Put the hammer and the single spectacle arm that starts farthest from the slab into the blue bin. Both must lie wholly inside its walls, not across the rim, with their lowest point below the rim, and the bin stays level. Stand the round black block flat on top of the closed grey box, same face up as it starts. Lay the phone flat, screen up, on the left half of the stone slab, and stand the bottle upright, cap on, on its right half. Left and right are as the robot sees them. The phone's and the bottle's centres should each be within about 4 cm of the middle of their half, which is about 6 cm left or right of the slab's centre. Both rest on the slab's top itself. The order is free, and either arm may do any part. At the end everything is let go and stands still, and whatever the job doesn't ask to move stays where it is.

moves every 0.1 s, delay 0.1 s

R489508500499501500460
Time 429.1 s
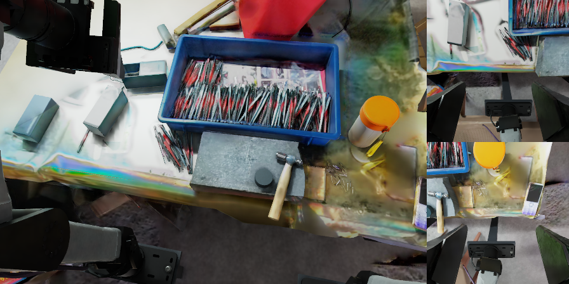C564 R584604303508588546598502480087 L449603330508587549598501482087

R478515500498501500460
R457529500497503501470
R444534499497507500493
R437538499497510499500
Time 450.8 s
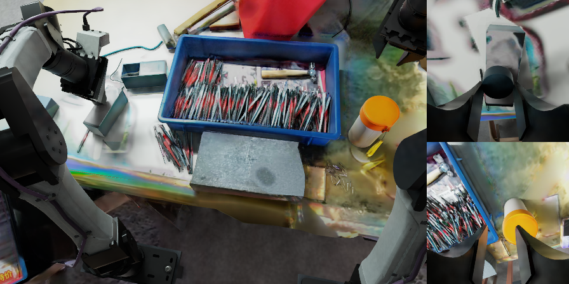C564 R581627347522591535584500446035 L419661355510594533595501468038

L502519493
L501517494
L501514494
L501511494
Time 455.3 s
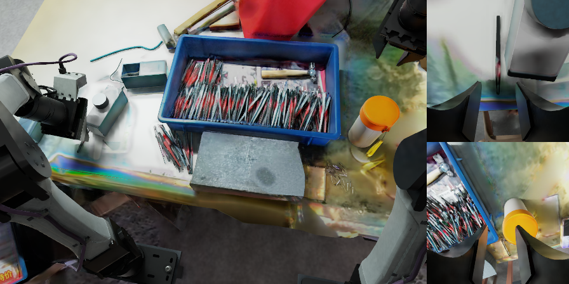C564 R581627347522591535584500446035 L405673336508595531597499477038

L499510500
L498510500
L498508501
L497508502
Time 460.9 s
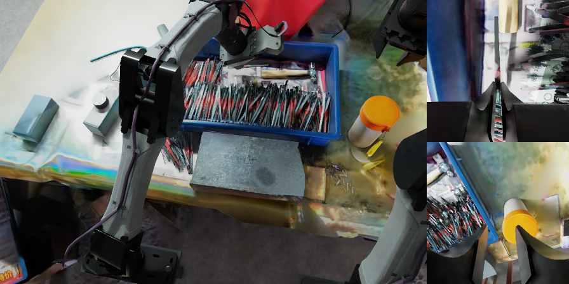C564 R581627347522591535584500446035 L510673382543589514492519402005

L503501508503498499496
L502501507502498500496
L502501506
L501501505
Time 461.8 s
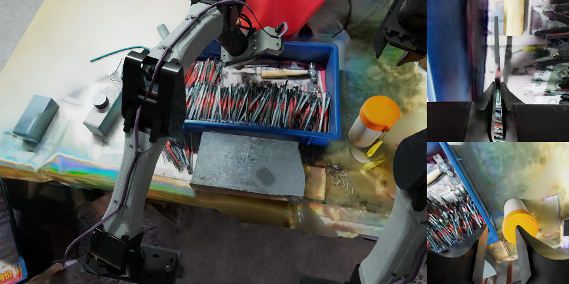C564 R581627347522591535584500446035 L511674384543589516494520402005

hold
hold
hold
hold
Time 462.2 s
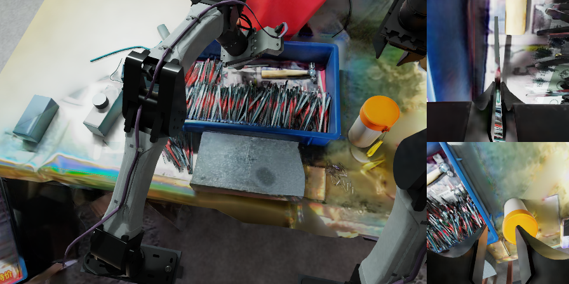C564 R581627347522591535584500446035 L510674384543589516494521402005

hold
R500500500500500500540 L500500500501500499520
R500500500500500500540 L500499500501500500520
R500500500500500500536 L500500499500500500516
R500500500500500500513 L500498498
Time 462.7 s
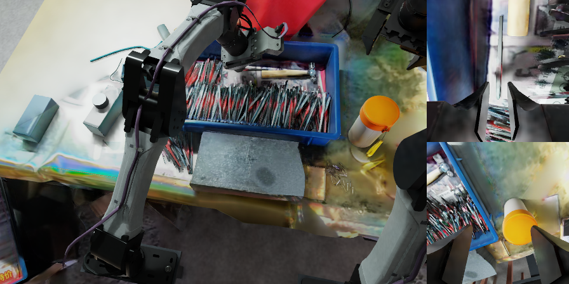C564 R581627347522591535584500446076 L511675385543589517494522403023

R500500500500500500507 L499498498
L499498498
L499498498
L499498498
L499487497
L499475495
L499449493502498498500
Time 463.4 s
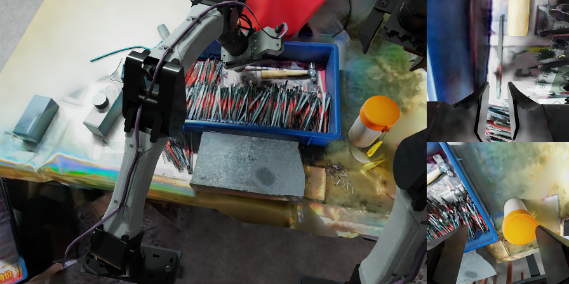C564 R581627347522591535584500446086 L511674384543589517494521402024

L498425493505496496500
L486411486504487496500
L475402481503479496500
L458414472498470496500
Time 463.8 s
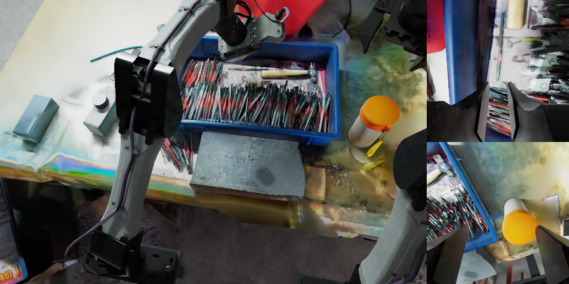C564 R581627347522591535584500446086 L509659382543588520501522402024

L444434465493464496500
L430462462486459497500
L425478464484457498500
R500505490499496501500 L427484464486457497500
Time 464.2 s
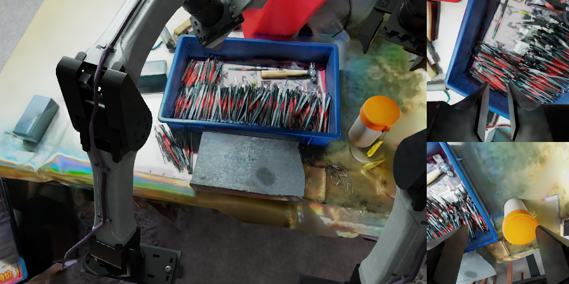C564 R581627347522591535584500446086 L494638373538587530534517407024

R500511481498491501500 L429484461489457495500
R499518466497479502500 L431479460494459494500
R497511461501468503500 L431474464498461494500
R496507468504465503500 L440475472501468494500
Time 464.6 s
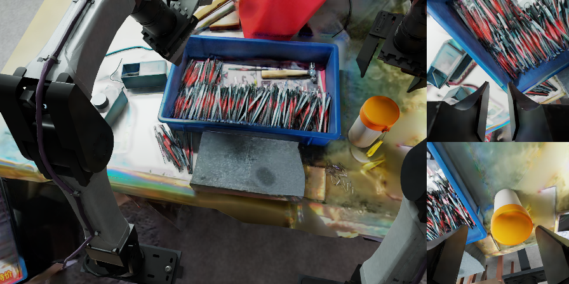C564 R582638338518595525588496453086 L471634360527591531570503429024

R496509478506465503500 L449480479502475495500
R495510494507474502500 L465488485501484497500
R494512501506482502500 L476492489501490498500
R494501507507489501500 L488494493501495498500
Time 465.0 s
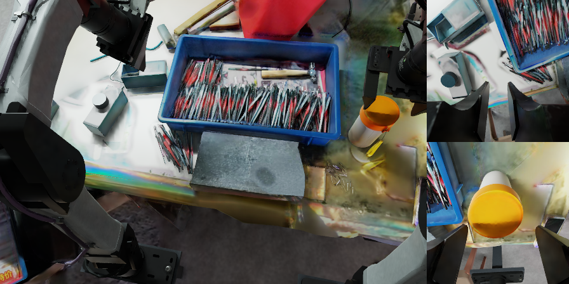C564 R583644328508596526597498478086 L455629354522590538586501449024

R495493507507493501500 L494495495
R496492505506495501500 L498494497
R496493503505496501500 L500494498
R496493502504497501500 L500494498
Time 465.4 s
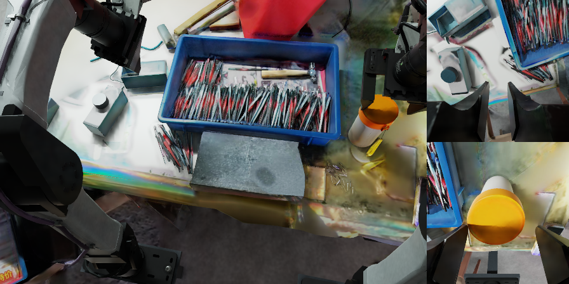C564 R583645330506595530599499483086 L453629353521590538588500452024

R496493500504497501500 L500494498
R496493500503498501500 L500494498
R497493500502499501500 L500496499
R497494501
